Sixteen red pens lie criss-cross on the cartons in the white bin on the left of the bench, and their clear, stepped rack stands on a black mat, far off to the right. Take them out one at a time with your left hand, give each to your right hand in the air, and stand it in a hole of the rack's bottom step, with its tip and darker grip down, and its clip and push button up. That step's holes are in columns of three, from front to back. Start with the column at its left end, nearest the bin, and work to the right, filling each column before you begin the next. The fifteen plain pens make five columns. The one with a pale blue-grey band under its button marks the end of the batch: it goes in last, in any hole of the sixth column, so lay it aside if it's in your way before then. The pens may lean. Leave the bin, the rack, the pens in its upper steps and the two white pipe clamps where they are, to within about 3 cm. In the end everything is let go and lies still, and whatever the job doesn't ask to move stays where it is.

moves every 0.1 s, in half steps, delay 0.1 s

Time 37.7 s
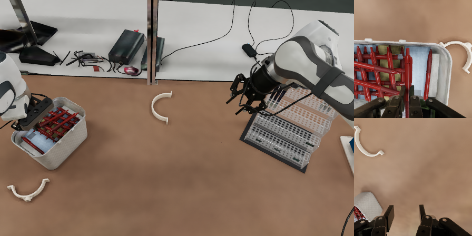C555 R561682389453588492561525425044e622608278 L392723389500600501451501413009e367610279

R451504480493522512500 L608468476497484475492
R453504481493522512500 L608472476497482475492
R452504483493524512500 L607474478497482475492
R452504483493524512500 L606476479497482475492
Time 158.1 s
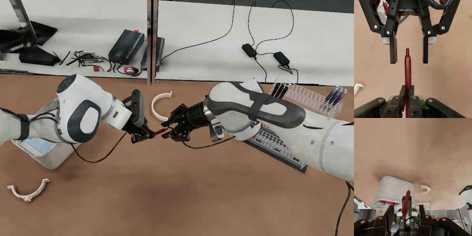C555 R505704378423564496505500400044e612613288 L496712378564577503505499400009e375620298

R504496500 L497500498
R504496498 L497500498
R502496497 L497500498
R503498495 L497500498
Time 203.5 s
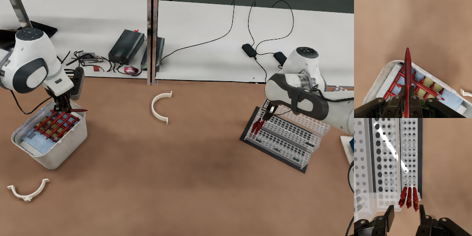C555 R614726417500600501451500413044e625619303 L417720406507600499508498400009e366620299

R438466479499494513500 L544494485498444485492
R437470476500492516500 L544496485498444485492
R438474475500488519500 L543496486496444484492
R439474473500488519500 L543498486495444485492
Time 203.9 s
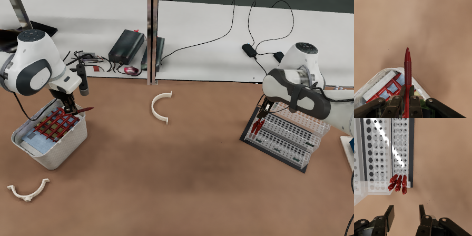C555 R604721414492600500454497411044e624617299 L424718404513599499536495407009e367619298

R439476470500488519500 L542498488495444485492
R439476470500488519500 L544498489493444484492
R439476470500488519500 L544498489493446484492
R439476470500488519500 L542498488493446484492
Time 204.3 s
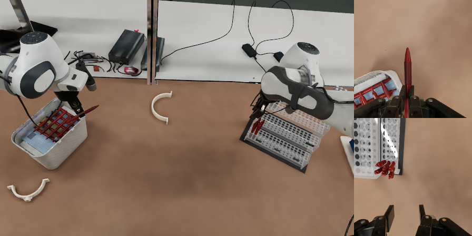C555 R594718410483599500460493408044e623615296 L431718401518598499560488421009e369618296

R439476470500488519500 L542498488493444484492
R440476471503488518500 L542498488491444483492
R440476471503488518500 L542498488490444485492
R440476471503490518500 L541498490490444485492
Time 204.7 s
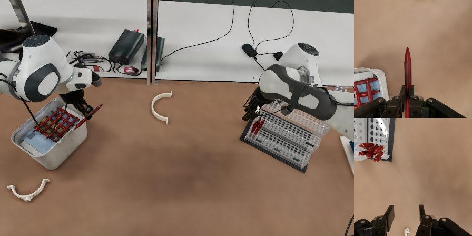C555 R586715406475597499466490406044e623614293 L437717399523597499576481438009e370617295

R441476474503490518500 L541496490489444484492
R440476476505490519500 L541496490489446484492
R440476476505490519500 L539498489488446486492
R442476477505490519500 L539498489488446486492
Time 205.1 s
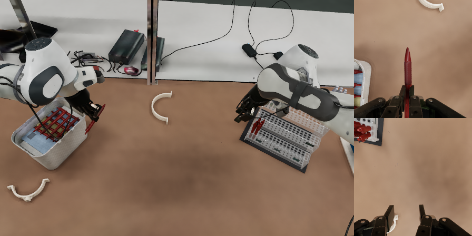C555 R576711402466594498473488405044e622612290 L443717396529596499589473462009e372617294

R442476477506490517500 L541498490486444485492
R441476478506490517500 L541496490486444485492
R441476478508490519500 L540496491486446485492
R439476477508492519500 L538496490484446484492
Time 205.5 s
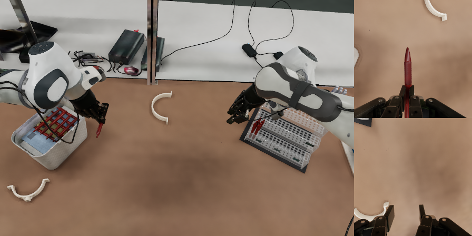C555 R565708397456590496481487403044e621611287 L451716393535594500594465493009e373617294

R441476478508492519500 L538496490483446485492
R440478480508492519500 L537498492483446485492
R439478482509492520500 L537498492483446485492
R439478482510492518500 L537498492481446484492
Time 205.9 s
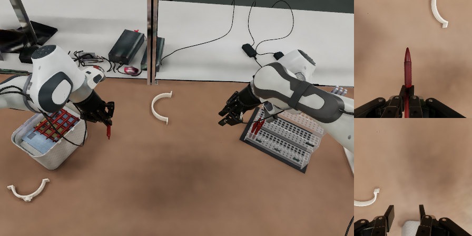C555 R556704392448585495488487402044e621610284 L458715391540592500590461521009e375616293

R439478482510494518500 L537498492480446486492
R437476481510494518500 L537496492479446485492
R437476481510494518500 L537496492479446485492
R439476482510494518500 L537496492479446485492
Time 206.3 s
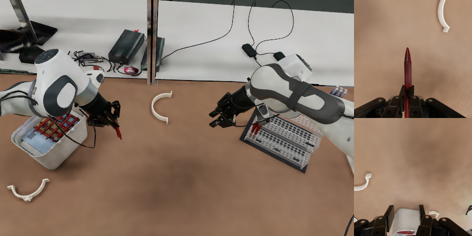C555 R546701388440580495494489401044e620610282 L465715388545589500579460547009e376616293

R439476482510494518500 L536498494478446487492
R438478483510494518500 L535498493478448487492
R438480483510494518500 L536498494476448486492
R438482483510496518500 L536498494476448486492
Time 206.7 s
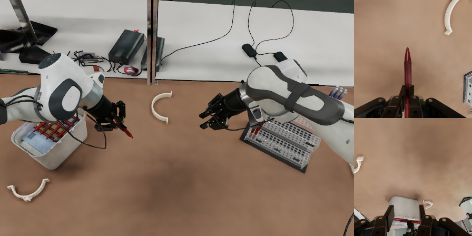C555 R537698385433574494499492400044e619609281 L471714386549587500564464568009e377616292

R437484485511496516500 L535498496476448486492
R437486485511496516500 L535498496474448485492
R434490486510498515500 L535500496473448486492
R434494486509498512500 L535500496473448486492
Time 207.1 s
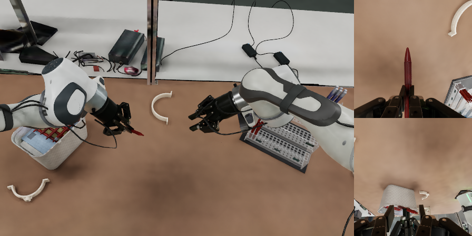C555 R527696381427568494504496400044e618609280 L477713383554584500544471585009e379616292

R433502490507500509500 L537502497472450485492
R432508492505500508500 L537502497472450485492
R437518500504502505500 L539502498471450487492
R440526506 L543504498469450486492
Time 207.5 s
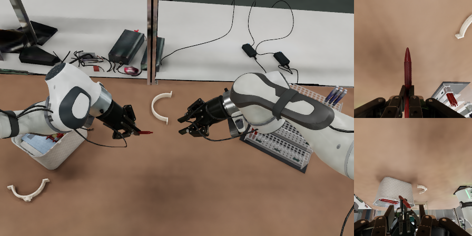C555 R517695376424565495506499400044e616609280 L484712380559580501518486597009e380616291

R450532514 L549504497475458487492
R458530519 L548506498481468489492
R467526524 L544508501486476492492
R470520526 L538510507490480494492
